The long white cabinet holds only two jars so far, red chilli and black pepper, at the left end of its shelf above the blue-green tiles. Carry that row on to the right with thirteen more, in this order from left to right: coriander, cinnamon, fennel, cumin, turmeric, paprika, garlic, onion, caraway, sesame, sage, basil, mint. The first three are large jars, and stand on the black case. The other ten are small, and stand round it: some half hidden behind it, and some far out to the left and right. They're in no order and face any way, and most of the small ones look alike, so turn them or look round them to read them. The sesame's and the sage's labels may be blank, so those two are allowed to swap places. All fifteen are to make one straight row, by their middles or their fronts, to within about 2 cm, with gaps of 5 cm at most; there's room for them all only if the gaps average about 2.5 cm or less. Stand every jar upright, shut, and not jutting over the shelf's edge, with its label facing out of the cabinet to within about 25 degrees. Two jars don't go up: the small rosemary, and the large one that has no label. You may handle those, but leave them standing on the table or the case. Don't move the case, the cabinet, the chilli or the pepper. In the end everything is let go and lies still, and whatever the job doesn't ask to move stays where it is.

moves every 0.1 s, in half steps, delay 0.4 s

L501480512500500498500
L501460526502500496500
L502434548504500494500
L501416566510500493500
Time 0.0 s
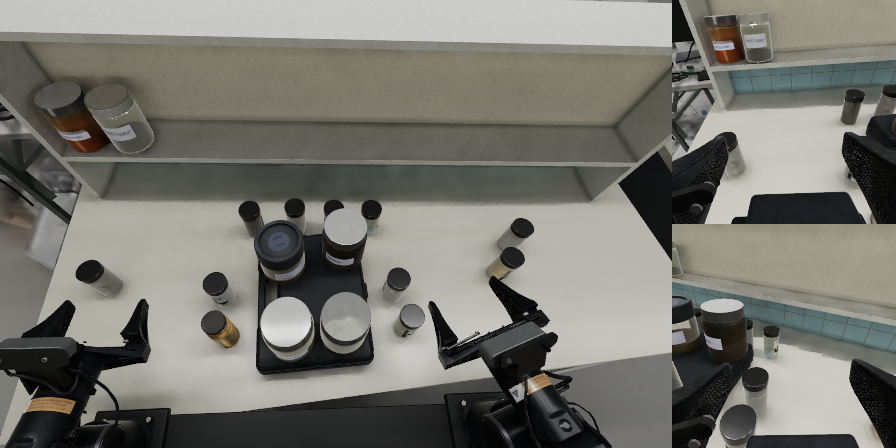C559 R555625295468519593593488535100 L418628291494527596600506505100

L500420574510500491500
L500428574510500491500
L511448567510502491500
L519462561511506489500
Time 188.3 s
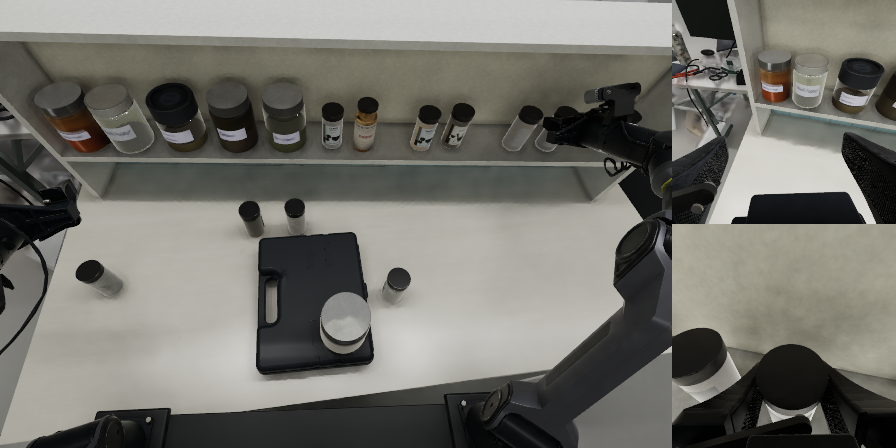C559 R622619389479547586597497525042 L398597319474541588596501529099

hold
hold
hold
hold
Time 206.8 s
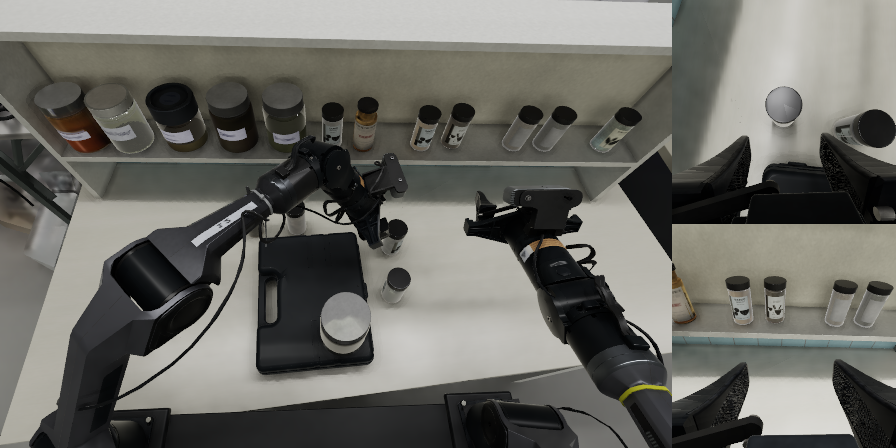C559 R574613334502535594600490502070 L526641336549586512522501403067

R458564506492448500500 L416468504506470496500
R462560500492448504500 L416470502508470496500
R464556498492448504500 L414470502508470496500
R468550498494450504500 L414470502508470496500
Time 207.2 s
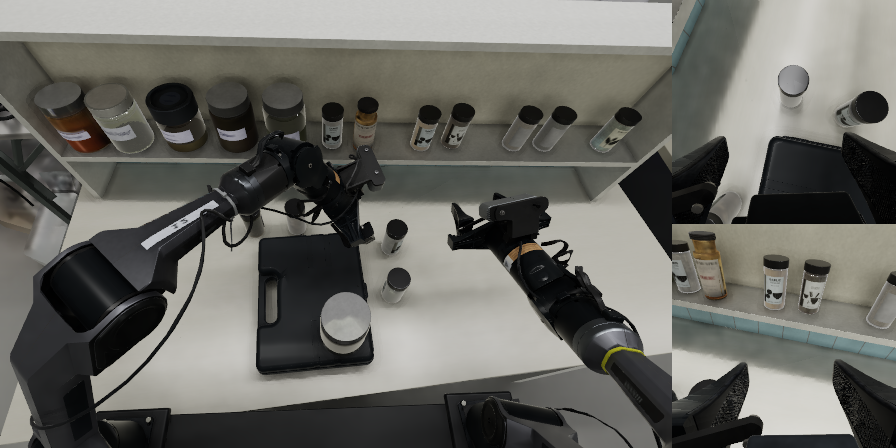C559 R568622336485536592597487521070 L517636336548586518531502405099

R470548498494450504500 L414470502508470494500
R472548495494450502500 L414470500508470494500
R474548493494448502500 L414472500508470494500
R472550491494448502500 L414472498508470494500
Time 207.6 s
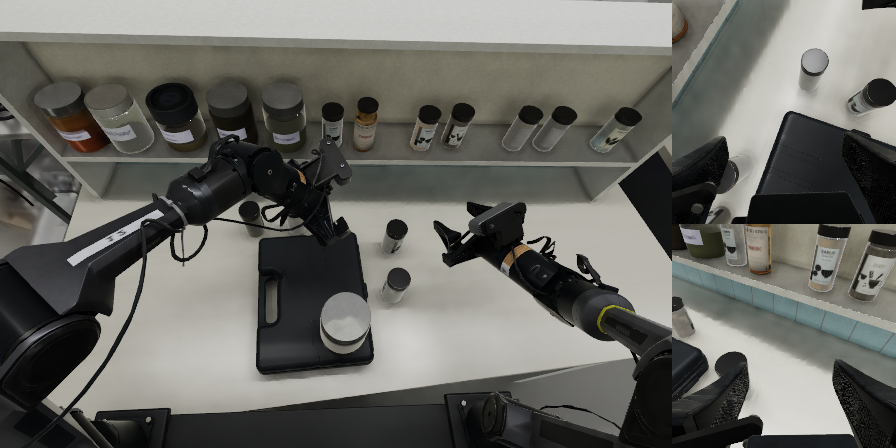C559 R561634336456540580585490552070 L502630335546584530547505412099

R468552490492448502500 L414474498510472495500
R456554494492454500500 L414474496510472495500
R446554499492458496500 L414474496510470495500
R458538502494474498500 L414476496510470493500
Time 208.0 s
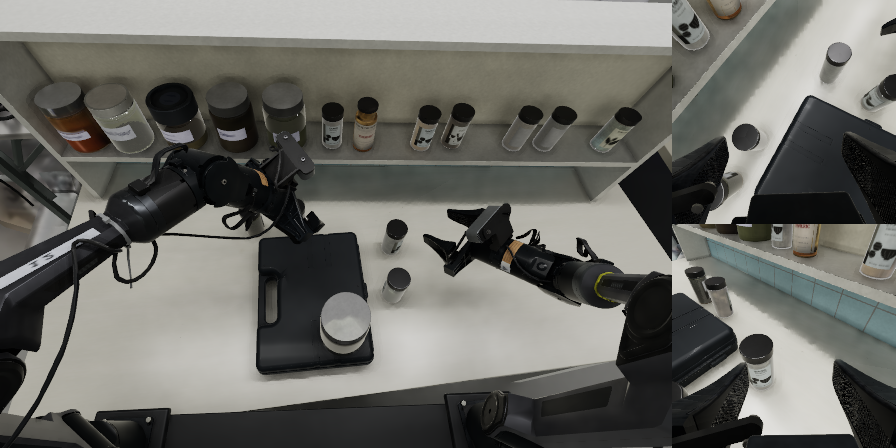C559 R556642335434542563567495574070 L489625334543581540560507421099

R476520503498486498500 L414476496510470493500
R492508504 L412476494512470493500
R498504504 L412476492512470495500
R498504504 L412476492512470495500
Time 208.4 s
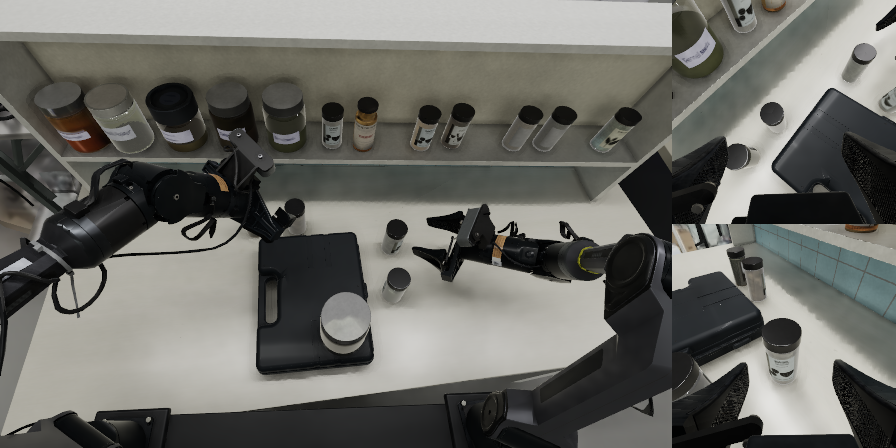C559 R551650334422544545549498587070 L477621333540577550571509430099

R500504502 L414478492512470495500
L414478492512468493500
L414478490512468493500
L412478490512468493500
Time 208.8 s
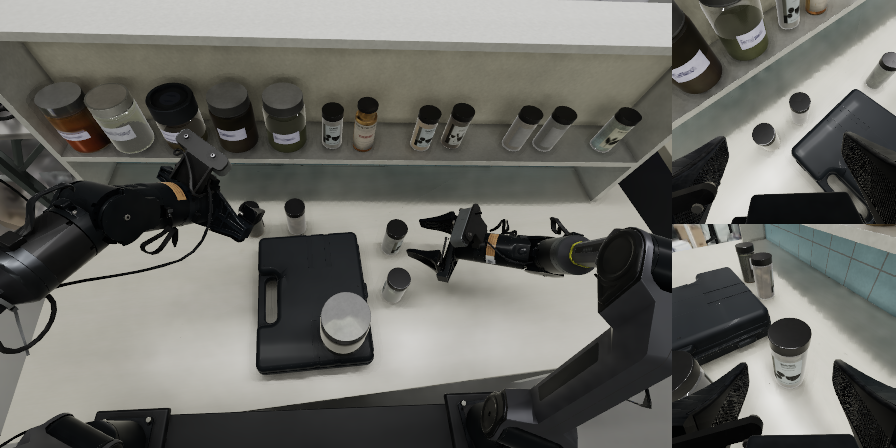C559 R548652334420545540544499590070 L462616332533571562582510444099

L413476488512468493500
L413476488514468495500
L415476486514468495500
L415478486514468495500
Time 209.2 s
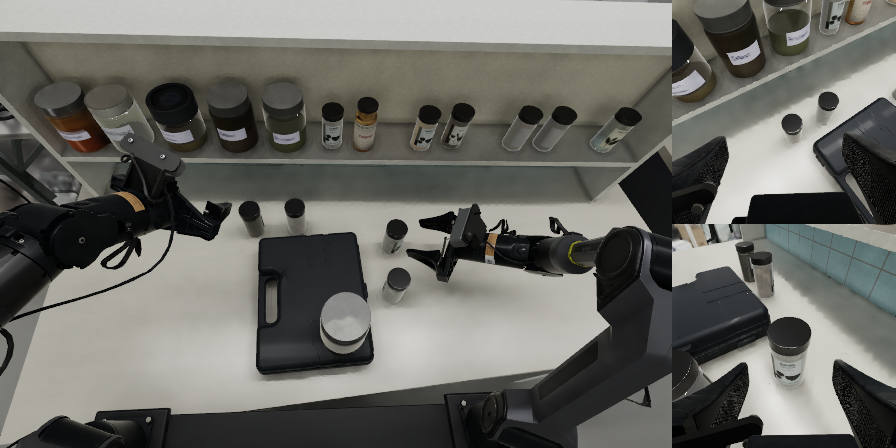C559 R548652334420545539544499590070 L448612330524566571591510460099

L415478484514468495500
L415478482514468495500
L415478482514466495500
L415476482514466495500
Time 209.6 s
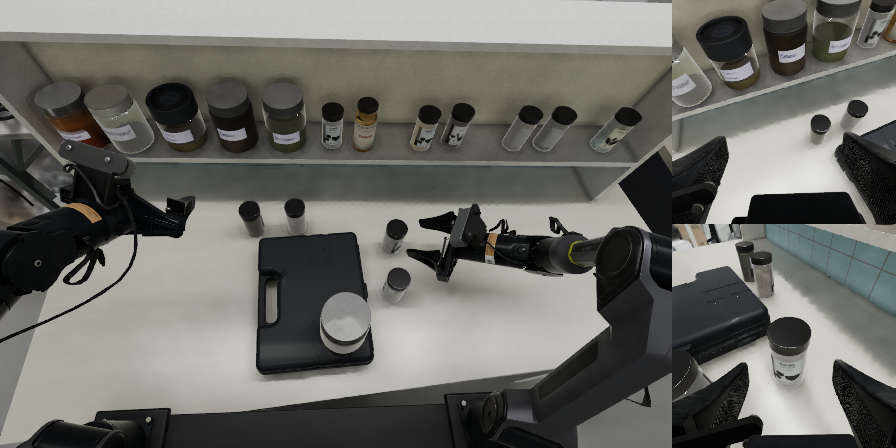C559 R548652334420545539544499590070 L436608328515560578596509475099

L415476480516466495500
L441484487512476497500
L449486487510478497500
L451488487510478495500
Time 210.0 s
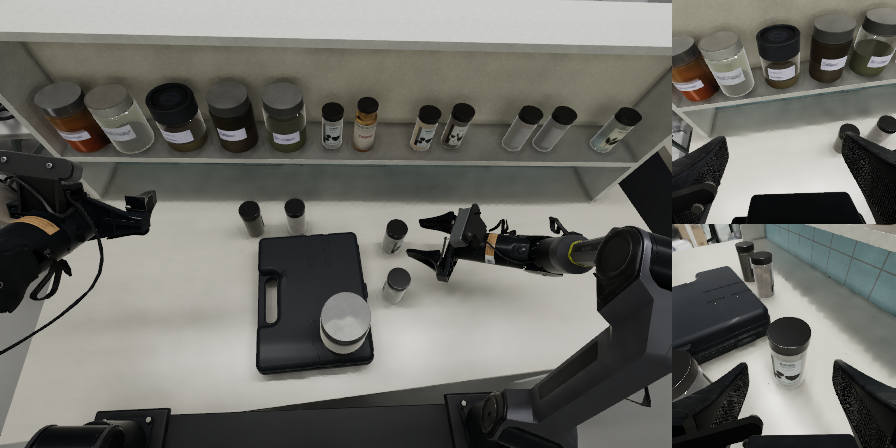C559 R548652334420545539544499590070 L421604325500553585600507495099

L449486485510478497500
L462490490506484498500
L468492490506488498500
L470494492504488498500
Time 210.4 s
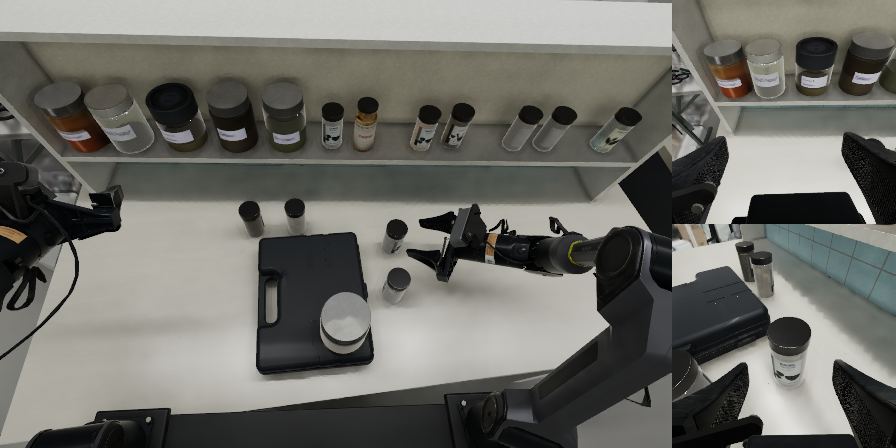C559 R548652334420545539544499590070 L412601323490547587599506508099

L472492493506488498500
L476494493504490498500
L478494493504490500500
L478496493504490500500
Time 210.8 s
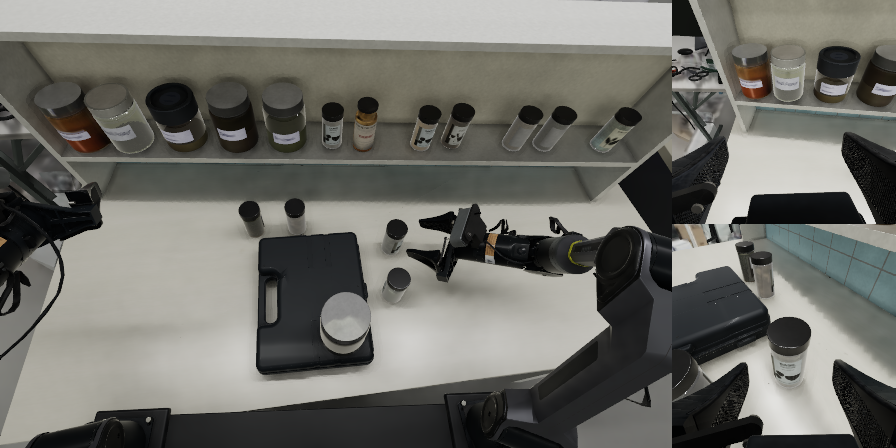C559 R548652334420545539544499590070 L405599321481544588598503519099

L478496493504490500500
L478496493504492500500
L484496495504494500500
L492498498
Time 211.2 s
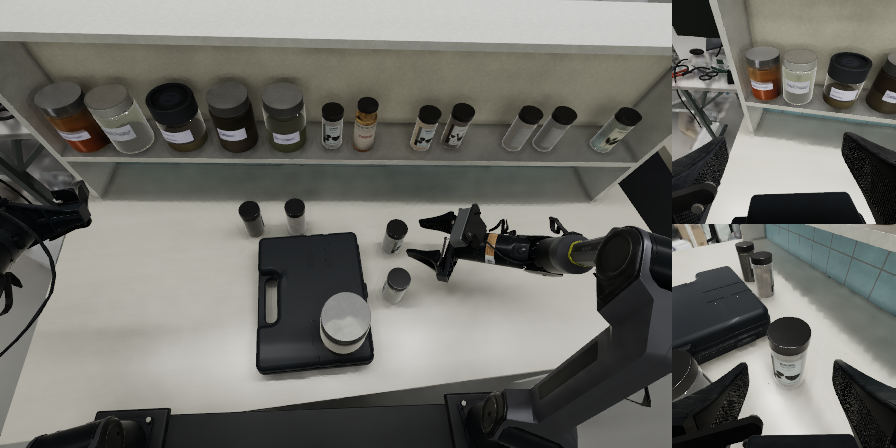C559 R548652334420545539544499590070 L401598320477542588597502524099

hold
hold
hold
hold
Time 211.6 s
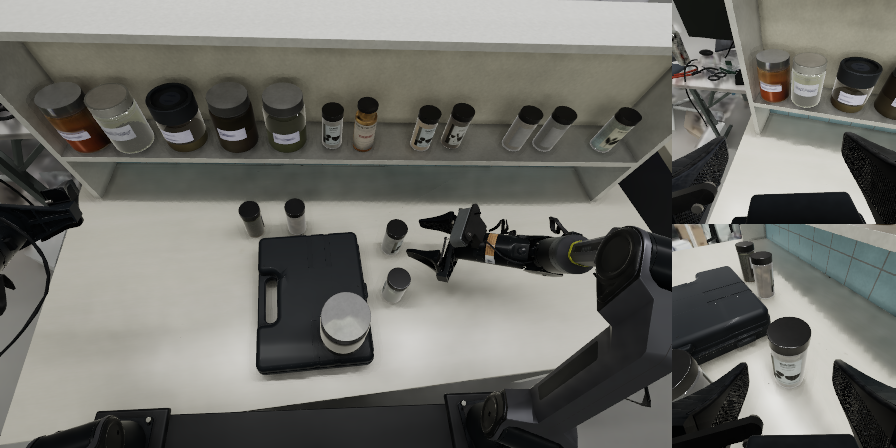C559 R548652334420545539544499590070 L399598319474541588596501528099

hold
hold
hold
hold
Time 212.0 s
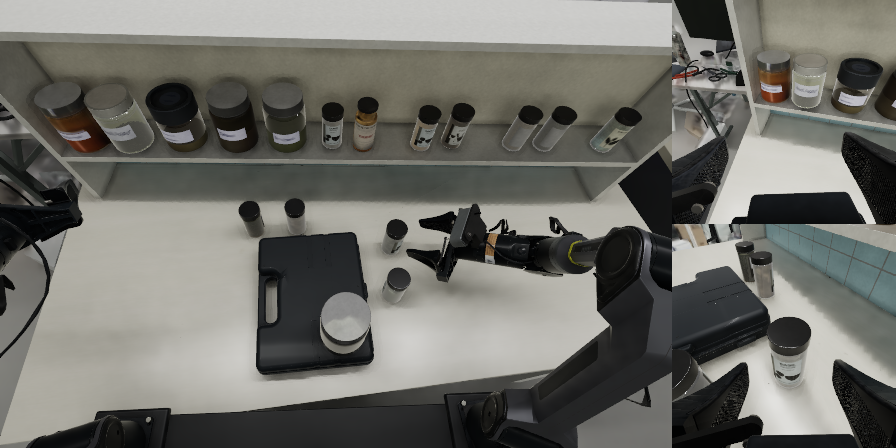C559 R548652334420545539544499590070 L399597319474540588596501528099

R481508511498498500500
R463516520496496500500
R453522526496496500500
R452522530
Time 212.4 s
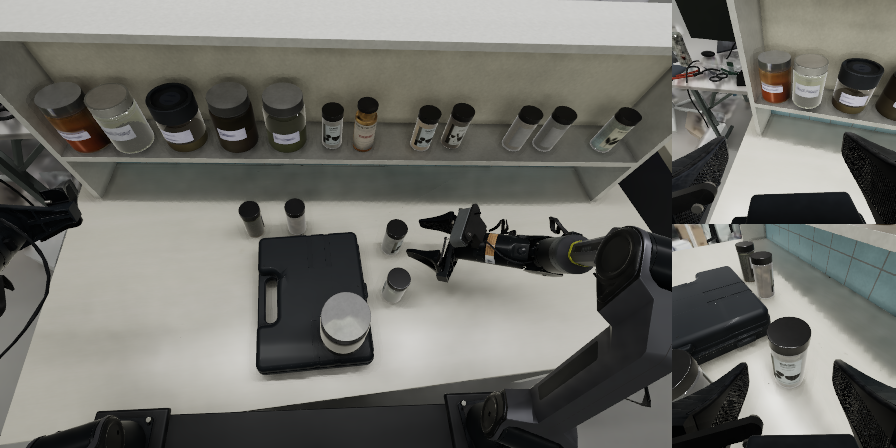C559 R548652334420545539544499590070 L398597319473540588596501529099

R463518526
R471516523498504500500
R481512517
R487510513
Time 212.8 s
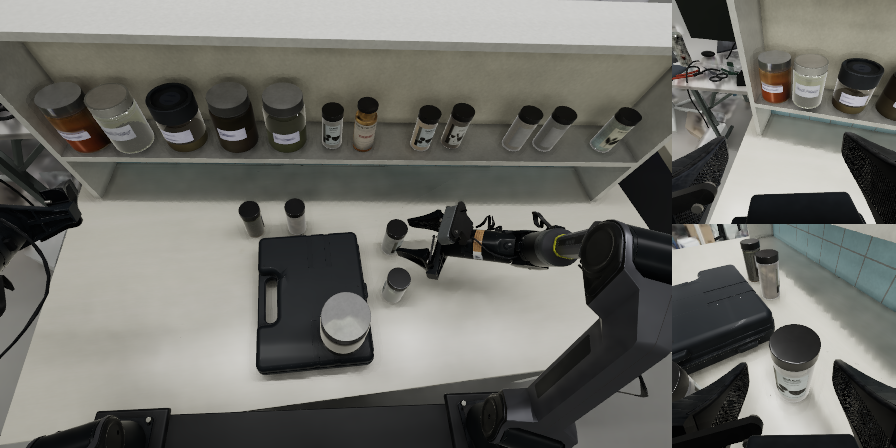C559 R543654336419546536540499592070 L398597319473540588596501529099

R491506512
R494504510
R498504508500502498460
R500502508500502498460
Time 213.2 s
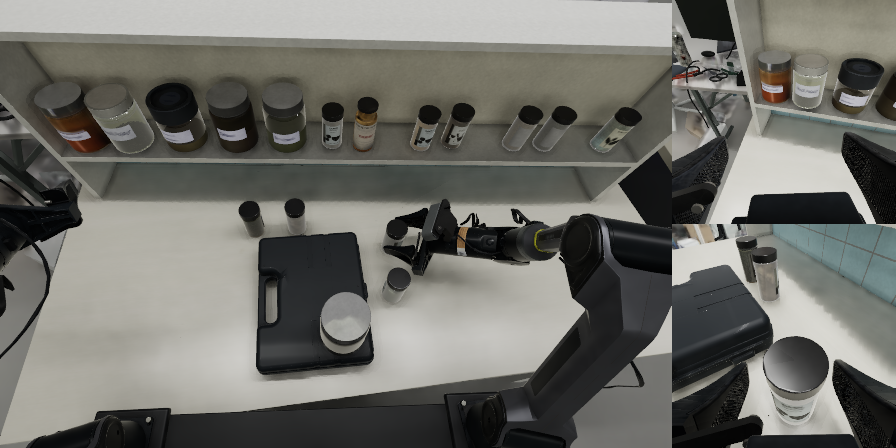C559 R537657338418546535540501592070 L398597319473540588596501529099

R502502506500502498460
R502502504500502500460
R502502504498502500460
R502502504500502500460
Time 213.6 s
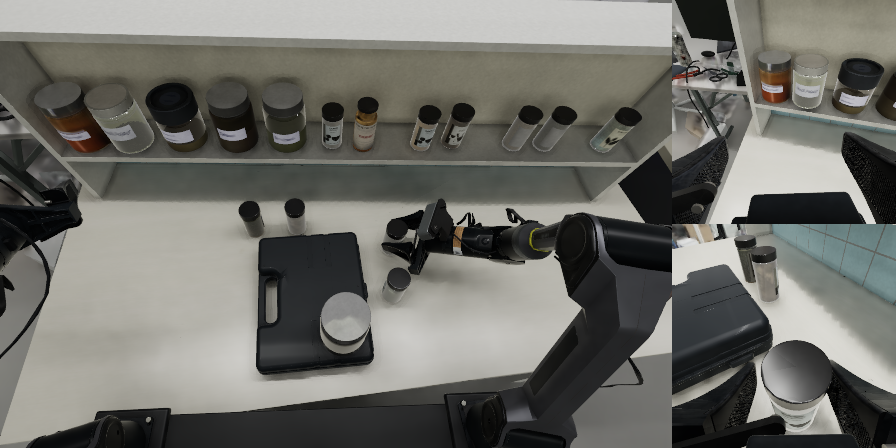C559 R536658339419546535540501592049 L398597319473540588596501529099

R502486504
R502472502
R502448502
R500426500
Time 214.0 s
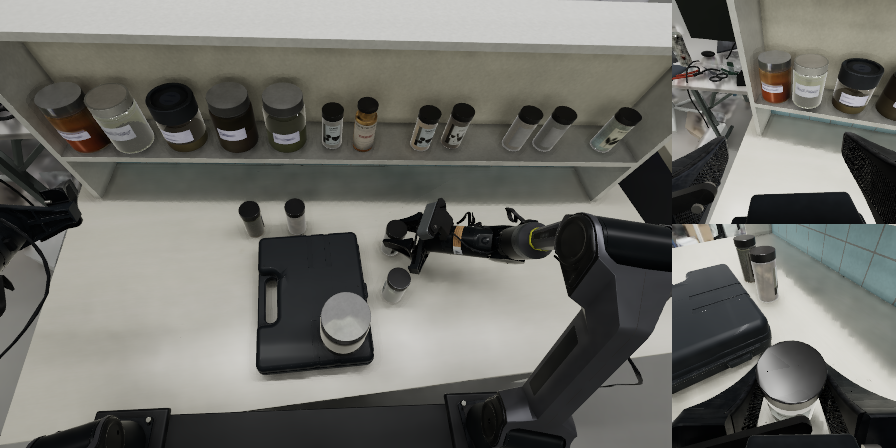C559 R536658340419546535540500592042 L398597319473540588596501529099

R498440500
R498464498
R496482496
R496488496
R496486496
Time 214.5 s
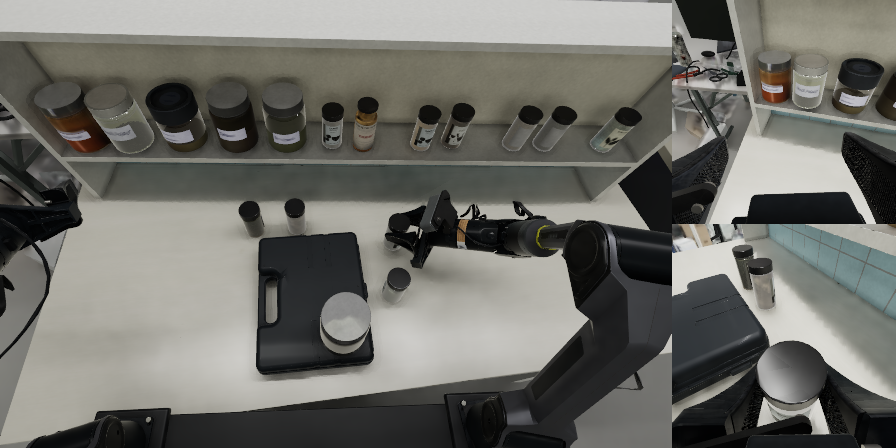C559 R536651341420547536541500591042 L398597319473540588596501529099

R498488496
R498490496
R498492498
R498494498
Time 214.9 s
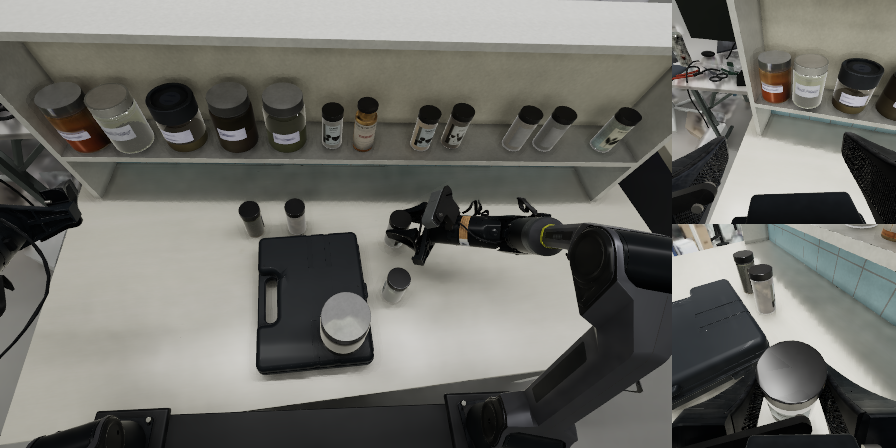C559 R536649341420547536541501591042 L398597319473540588596501529099

R498496498
hold
hold
hold
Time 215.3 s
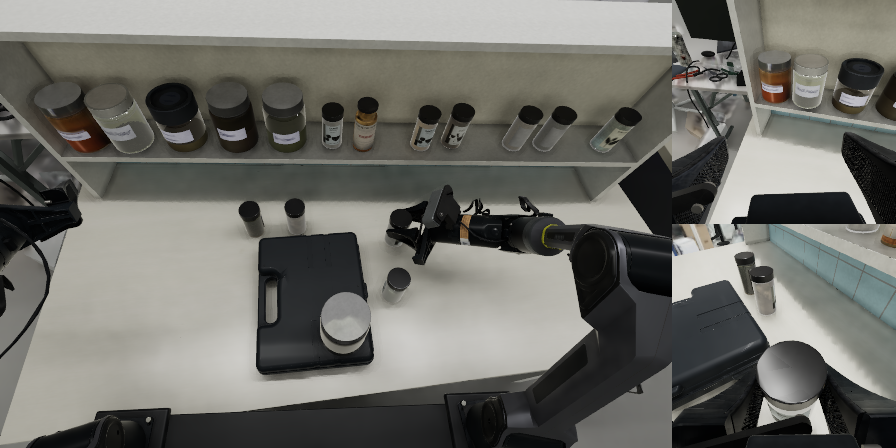C559 R536648340420547536541500591042 L398597319473540588596501529099

hold
R510496508502512498490
R517492517504522498490
R529490525504538496490
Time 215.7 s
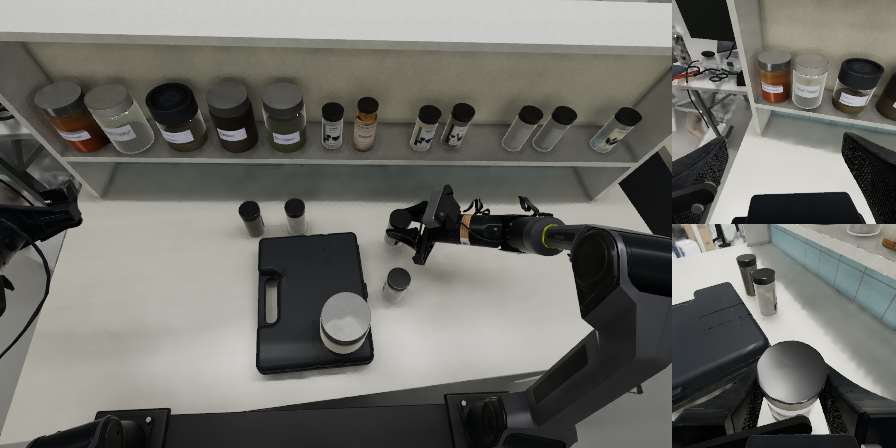C559 R536648340419547536540500591042 L398597319473540588596501529099

R538490532504548494490
R546490534504552492490
R548488534504552492490
R550486535504552492490
R552486533504552492490
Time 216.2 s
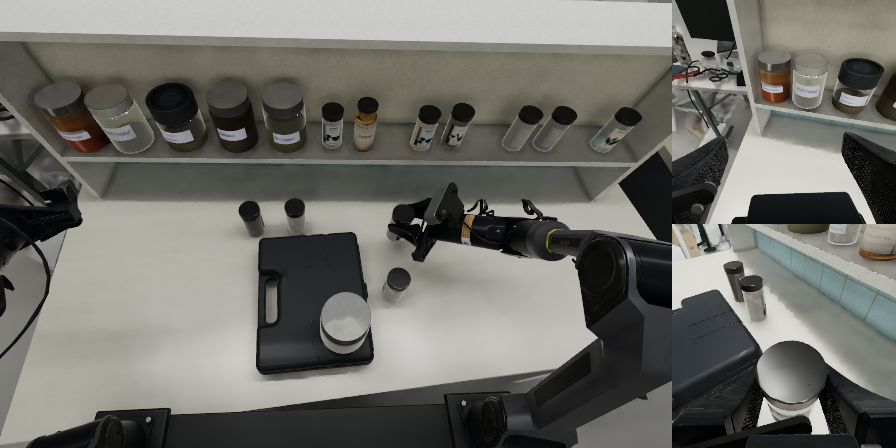C559 R538645342424546546551498586042 L398597319473540588596501529099

R557484531502552492490
R559482527500554492490
R563478525500554492490
R567478523498554492490
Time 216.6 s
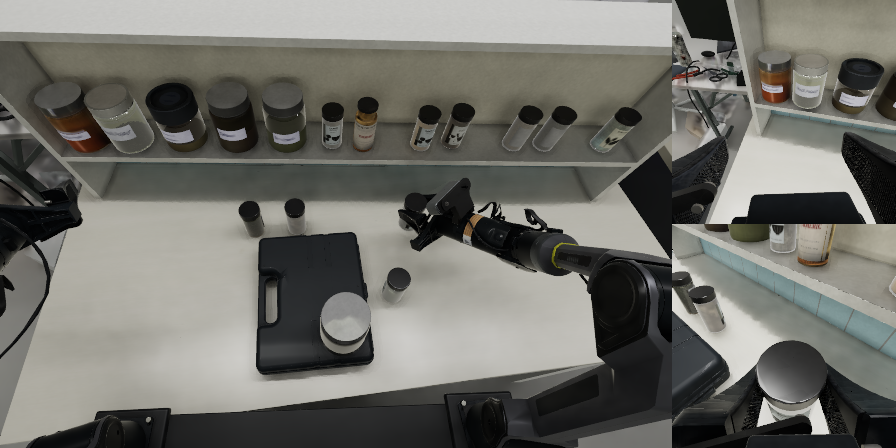C559 R545642348441545566572494569042 L398597319473540588596501529099

R571478522496552494490
R571476518494550496490
R573470518492546496490
R573464518492542498490
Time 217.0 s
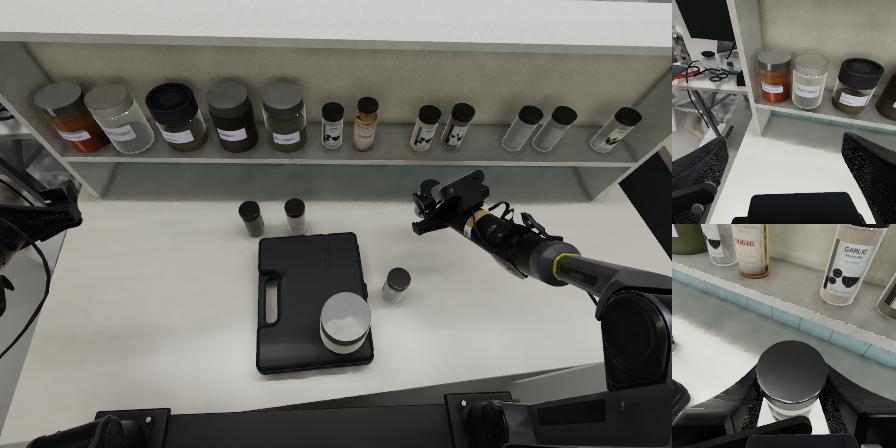C559 R553637353464545582588489545042 L398597319473540588596501529099

R575464516492538498490
R575466514492534500490
R578466510490528499490
R582466510488526501490
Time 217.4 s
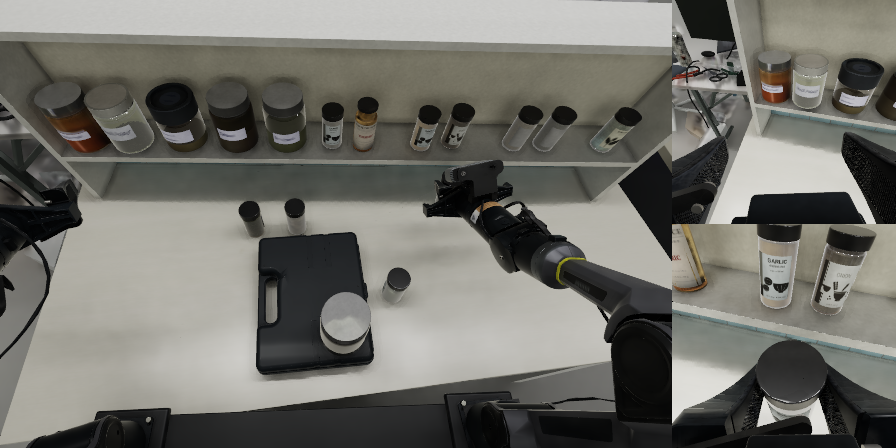C559 R564632356488547588597487520042 L398597319473540588596501529099

R582466508488520501490
R580468506488516501490
R578472504490512503490
R580474502490508505490
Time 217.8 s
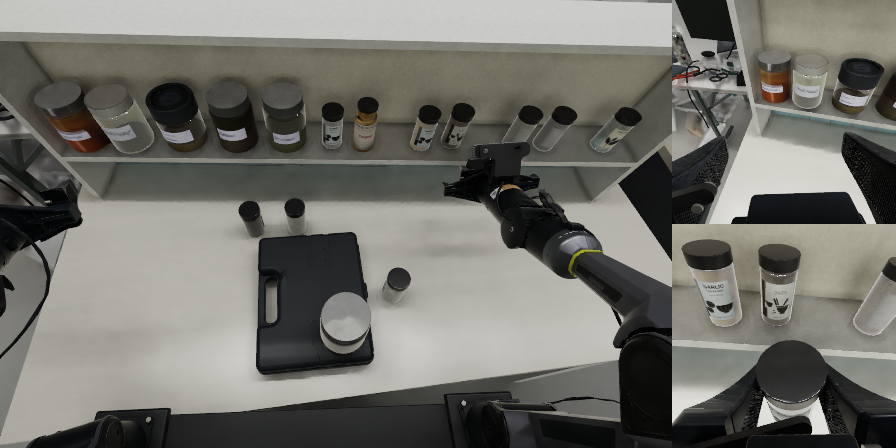C559 R576625359504549587599488502042 L398597319473540588596501529099

R578480502492502506490
R576484504492496508490
R574490504494492506490
R572494504494490506490
